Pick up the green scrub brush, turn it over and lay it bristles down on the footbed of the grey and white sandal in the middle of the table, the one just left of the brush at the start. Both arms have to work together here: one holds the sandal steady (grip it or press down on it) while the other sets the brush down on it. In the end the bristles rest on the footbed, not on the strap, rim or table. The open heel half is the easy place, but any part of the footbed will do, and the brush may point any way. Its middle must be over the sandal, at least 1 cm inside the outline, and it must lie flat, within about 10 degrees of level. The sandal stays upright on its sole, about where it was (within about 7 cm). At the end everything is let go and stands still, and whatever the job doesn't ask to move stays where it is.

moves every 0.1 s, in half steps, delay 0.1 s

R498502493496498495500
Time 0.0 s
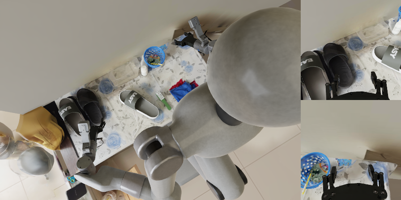C578 R548736394449559563579503561071e623696283 L432735272490559580599502511070e513687197

R495504484492496491500
R486502465483494483500
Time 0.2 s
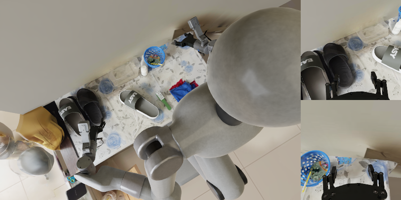C578 R549737393450560562579502561071e623696283 L432735272490559580599502511070e513687197

R481506449475490474500
R472502440474488471500
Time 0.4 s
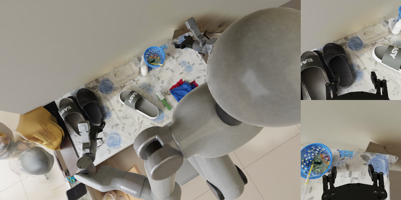C578 R548739388455571554577501563071e622697286 L432735272490559580599502511070e513687197

R473504438474488471500
R476510428473490473500
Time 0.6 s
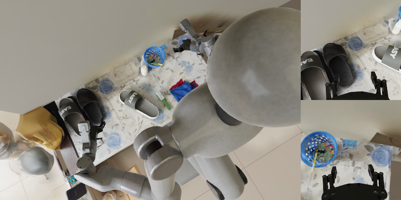C578 R546740381461580545575500566071e621697290 L432735272490559580599502511070e513687197

R481504459483494483500e578464637
R493516438475494469500e557458651
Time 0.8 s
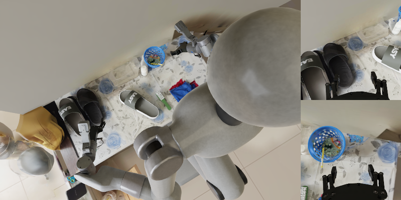C578 R541739378461583540573501568071e623697296 L432735272490559580599502511070e513687197

R493532405465492457500e515462645
R489540380458492449500e489452663
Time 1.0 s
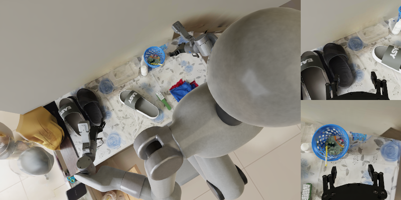C578 R539739374464586536573502568071e626695304 L432735272490559580599502511070e513687197

R485546358455500450500e490400726
R489552343456510448500e467356761
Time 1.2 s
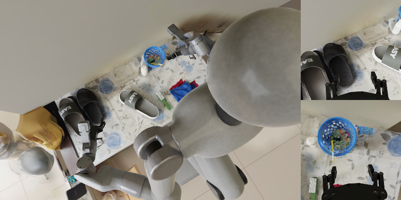C578 R534740368467590529572505569071e626692313 L432735272490559580599502511070e513687197

R513570333465518450500e451374715
R543586340478526452500e439402654
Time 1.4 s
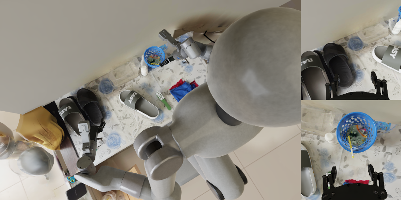C578 R525741356468593519572511569071e624686328 L432735272490559580599502511070e513687197

R545594357492520460500e429450579
R512582375499508477500e428498517
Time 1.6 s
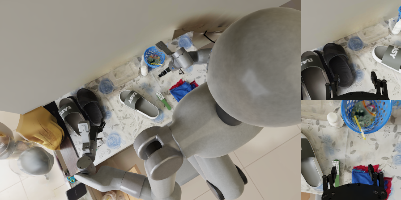C578 R527749341482597515579505561071e618680339 L432735272490559580599502511070e513687197

R475574392500498493500
R466580408
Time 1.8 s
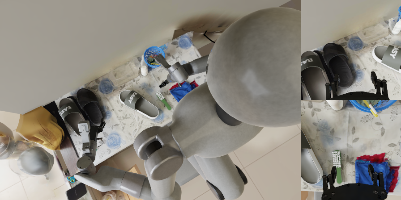C578 R527757329488598515580500560071e611680340 L432735272490559580599502511070e513687197

R479582430
R488576459
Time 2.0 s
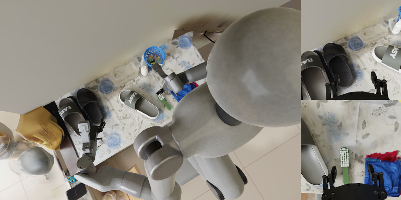C578 R523765321488598516580500560071e606684336 L432735272490559580599502511070e513687197

R496554482e477506491
R499534487e483498500
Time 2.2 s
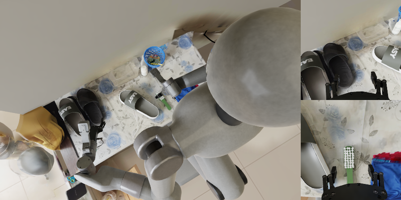C578 R522772317489598515580500560071e603686333 L432735272490559580599502511070e513687197

R498514499
R500506500
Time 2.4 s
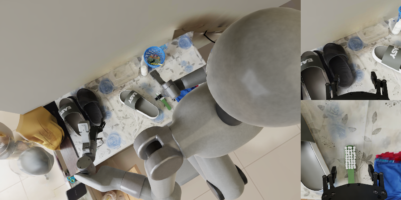C578 R522774317489598515580500560071e601686333 L432735272490559580599502511070e513687197

hold
hold
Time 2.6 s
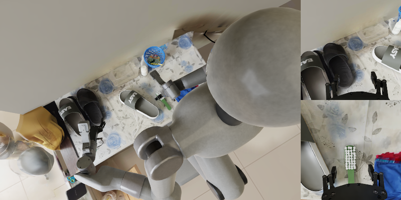C578 R522775317489598515580500560071e601686333 L432735272490559580599502511070e513687197

hold
R494526501500502500481
R490550503500504500481
R496558502500502500487 Le491482476
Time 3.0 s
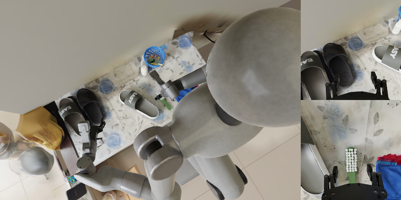C578 R521778317489598515580500560060e600686332 L432735272490559580599502511070e513686196

R498554503 Le487478471
R501542506 L505506496
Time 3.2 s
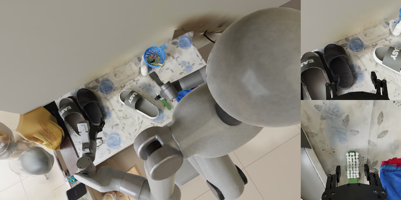C578 R520784318488598515581500559053e598687330 L431735272489558581599503512070e512685195

R500530503
R502518501500500500460
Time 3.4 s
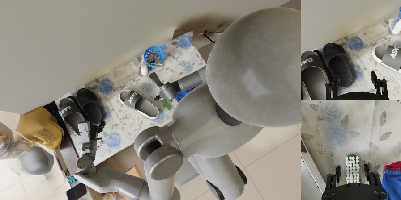C578 R520788318488598515581500559053e597688329 L432735272490559580599502511070e512684193

R501510498498500499460 Le490484480
R501506498500500497460 Le490484480
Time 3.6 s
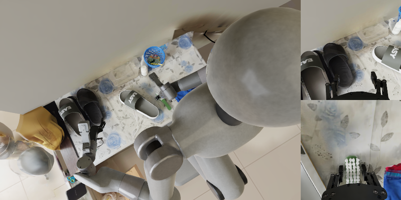C578 R520789318488598515581500559034e596688329 L432735272489558581599502511070e511683192

R501504498500500500472 L502504497
R501488498498502503472 L508500503499500492500
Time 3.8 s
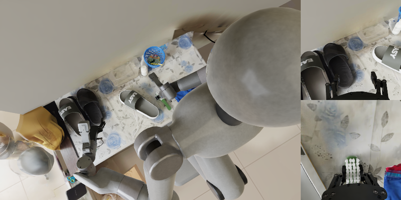C578 R519789318489598515581500559028e596688329 L432735272490559580599503511070e510682191

R501474498495502506472 L514498508498498486500
R488438499487508518490 L545494526497498470500
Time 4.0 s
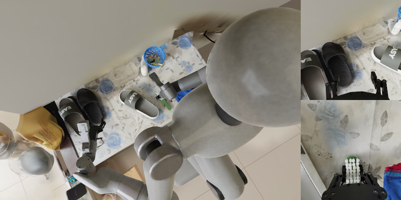C578 R520788318487598514581502559028e598688330 L432735272491560580599499512070e510682191

R480408503480514527490 L572490541496496455500
R470402507476516537490 L585486550496496452500e491490488
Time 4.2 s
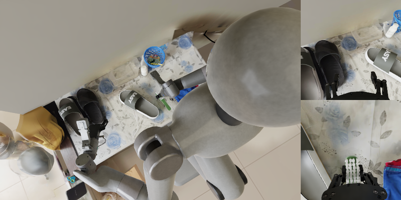C578 R518781318481598509583511555028e603686332 L438735275498562579598486514070e510682190

R462408507473518540490 L587484554497496453500e490492493
R460418508473518540490 L586490546493498452500
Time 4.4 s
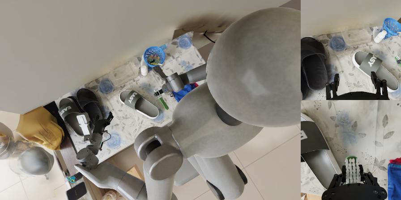C578 R515771318467595501583528549028e610684335 L447733280507562578593468516070e509681190

R455426507472518541490e560496489 L580488546496496452500
R455434507473518540490e553502482 L570486547497496453500
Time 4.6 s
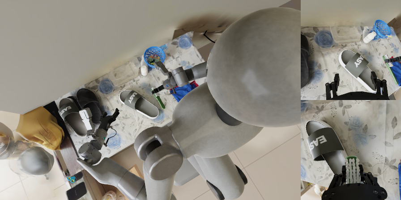C578 R510763319453588495580545540028e617683336 L455733284517562576586452519070e508682190

R456440505472518539490 L568488543497496450500
R456444505472518539490 L560486539497496450500e484514518
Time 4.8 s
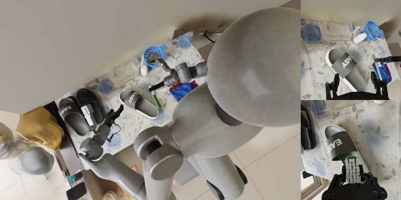C578 R505756319440579489574560529028e622683334 L463732289527559576576438521070e508683192

R457450508472520539490 L556488536497494450500e486514519
R460460508472520539490 L547494527494494454500
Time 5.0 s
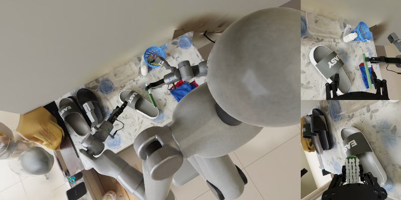C578 R499750319428568486566573518028e625683332 L469730293536554576562425524070e506685194

R463466510472518539490 L541494528496494452500
R465470507472518539490 L537502514491498451500
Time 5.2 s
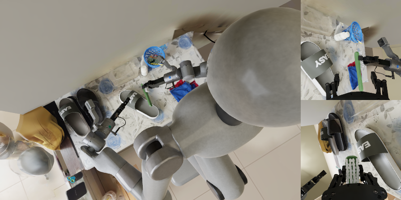C578 R496746320420558485557581508028e626684330 L473729296541549577551418525070e504685195

R465472504472518539490e496528452 L537506510490498450500e423464483
R469478502470518537490e488530449 L530508507490498450500
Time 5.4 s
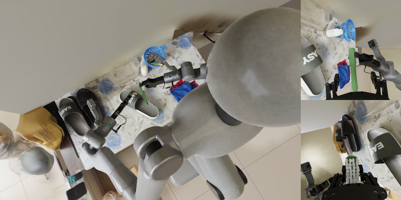C578 R492742321411544485545589496028e626686328 L476727298548542577535410527070e497681192

R472480504470518537490 L522506504491496451500
R478486503475514531490 L511502505494496461500e448480506
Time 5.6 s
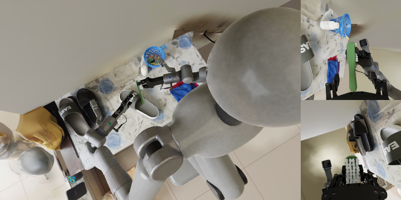C578 R487738321404525488527595481028e625690322 L480728299555532577513406530070e489678191

R484492501479512525490 L509506502495498469500e451480506
R492496501488508516490 L503506500497500480500
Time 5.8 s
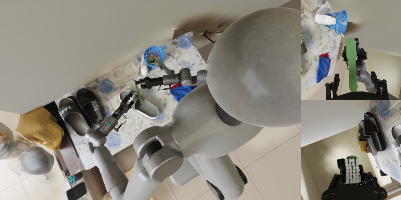C578 R485736322401513491515595472028e622692318 L481728300558525577499405532070e484676192

R494500501491504508490 L502502501498500489500
R496498502496502505490 L500496503e479488502
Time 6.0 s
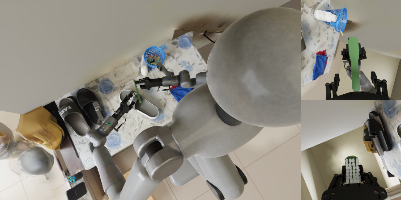C578 R484736322401508493509594468028e621693317 L482728300560523577493406533070e481675192

Le481488499
hold
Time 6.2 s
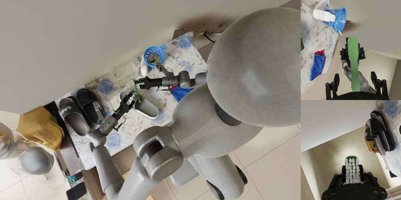C578 R484736322400506493508594467028e620693316 L482728300560522577492406533070e480675193

hold
hold
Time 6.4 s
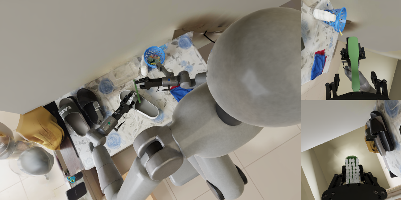C578 R484736322400506493508594468028e620693316 L482728300560522577492406533070e479674192

L523502517500500500472
L544504532500500500472
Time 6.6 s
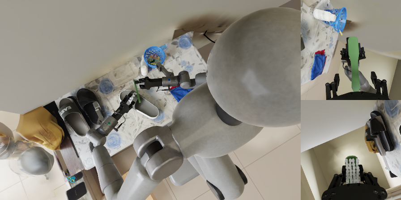C578 R484736322400506494508594467028e620693316 L482728300560523577492406534066e480674193

L541502535503500500481e486498509
L526502532503500500495e472492511
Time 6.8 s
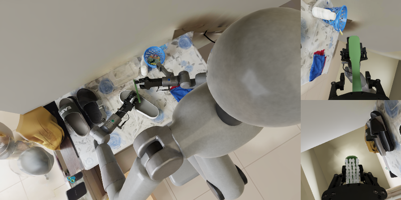C578 R484736322400506494508594467028e620693316 L487729304559522577492406533045e480675193

L514502515500502500460
L505500506500502500460
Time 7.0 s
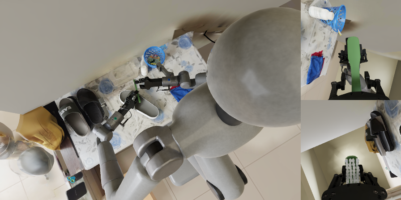C578 R484736322400506494508594467028e620693316 L489729306559522577491406533036e478674194

L498498503499500502471
L499500502499500502482
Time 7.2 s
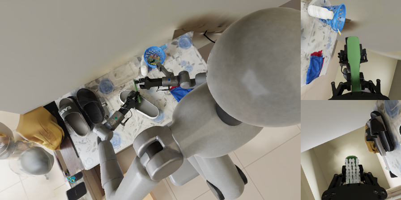C578 R484736322400506494508594467028e620693316 L489729306560522577491406533018e477674194

L499500502502500501482
L497500500502500501482
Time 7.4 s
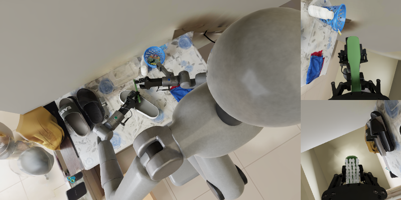C578 R484736322400506494508594467028e620693316 L489729306560522577492406533018e477674194

R501500498498500499520
R501500498498500499520
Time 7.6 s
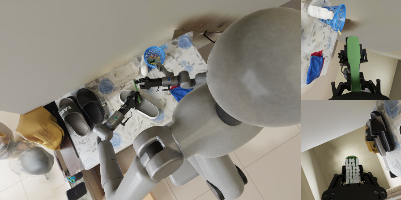C578 R484736322400506494508594467028e620693316 L489729306560522577492406533018e477674194

R501500498500500500518
R500500500500500500505
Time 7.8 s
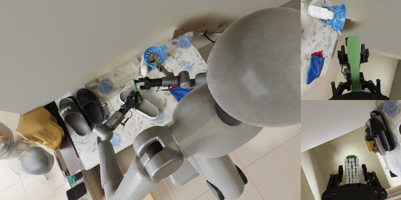C578 R484736322400506493508594467044e620693316 L489729306560522577492406533018e477674194

hold
hold
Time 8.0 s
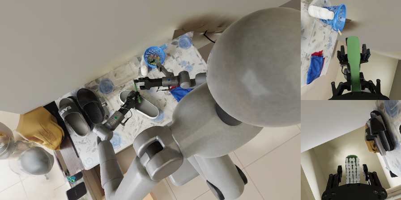C578 R484736322400506494508594467047e620693316 L489730306560522577492406533018e477674194

hold
R506500502 L492500497499500502490
R510500503 L483502493499500504490
R523500499505498496500 L473516473496502519490e465458487
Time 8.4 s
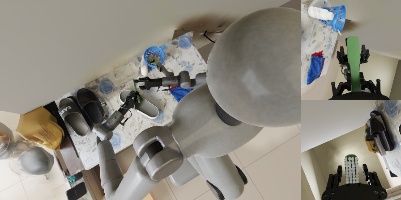C578 R484736322400506494508594467047e620693316 L489729306560522577492406533018e477674194

R533498499509496494500 L469530455492504531490e459438475
R540502500514492491500 L495542442488506541490
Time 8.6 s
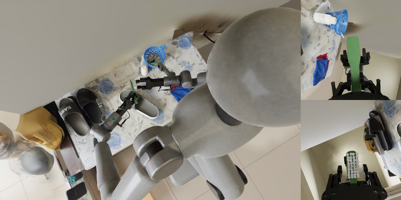C578 R487736322401508493510595469047e623692317 L484731304557529577501406534018e474670192

R540504497517488487500 L518546441488504543490
R534510490518486486460 L537546446487504545490
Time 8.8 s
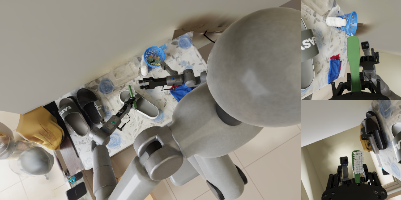C578 R491736321401512490515596474047e627690319 L484736298553541575517409538018e472664189

R529514487521486485460 L544544453487504545490
R513522479521486485464 L548540461490504545490
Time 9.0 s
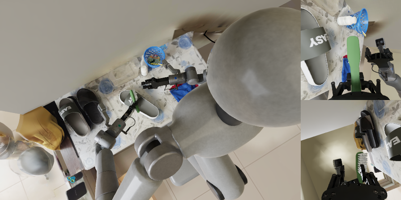C578 R495738320403519486521596482025e630688321 L487741293545553572533415542018e475660184

R498528476521486485484 L549538467491504543490
R483530473519486487500e477508501 L549534474489504542490
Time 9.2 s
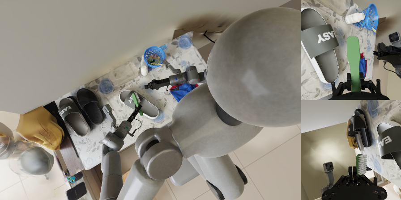C578 R496741318405526482528596490001e630687322 L491746290536563569549424544018e478657181

R473528475519486487500e468512499 L548534476489502542490
R468532479518486486500 L546530482491502543490e549514484
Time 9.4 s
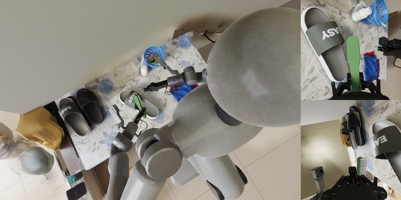C578 R494744315408532479533594499000e628688322 L494750287525571566561436546018e482657179

R467532481519486487500 L546530484489502542490
R464536481519486487500 L542526494490502540490
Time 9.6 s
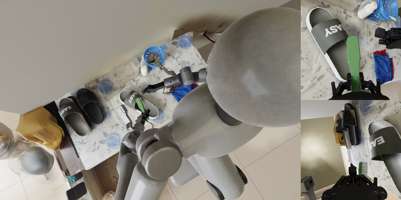C578 R492747313410537478537593505000e625689323 L497753285516576563570446547018e485658178

R463538483521486485500 L538526498492504541490
R463540486521486485500 L532524504491504543490
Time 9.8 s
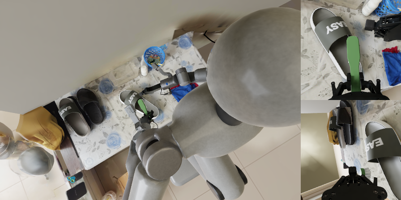C578 R488751311413543476541590513000e620690323 L500756284503580559578461549018e490661178

R462540484519486487500 L530524503489502542490
R469536487517488487500 L524518505492502534490
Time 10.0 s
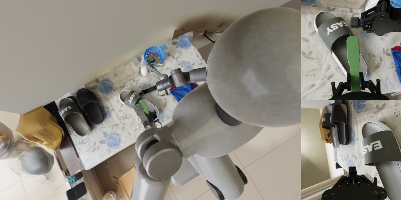C578 R484756309418551475546586524000e613691324 L502759284486582556586481548018e496666179

R474530491513490489500 L519516504495502526490
R484522495509494494500 L510512503497500518490
